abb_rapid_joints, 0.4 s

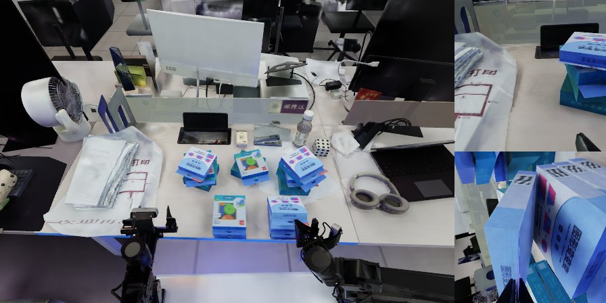R joints 75 37 15 -14 55 127, 191 -152 135, 90 23 -36, -38 3 -92, 2. L joints 4 1 1 -6 0 5, 244 313 142, 99 5 -15, 4 -100 -7, 88. Camera -99 62 858, 63 1 -77, -1 -100 -2
T_ROB_R: MoveAbsJ [75.0,36.6,14.8,-13.5,54.5,126.6], vmax, fine, tool0;
T_ROB_R: g_MoveTo 1.9;
T_ROB_L: MoveAbsJ [3.7,1.4,0.6,-5.8,0.2,4.6], vmax, fine, tool0;
T_ROB_L: g_MoveTo 87.8;

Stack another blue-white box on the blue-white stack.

T_ROB_R: MoveAbsJ [78.3,40.6,12.1,-15.2,55.9,135.5], vmax, fine, tool0;
T_ROB_R: g_MoveTo 0.0;
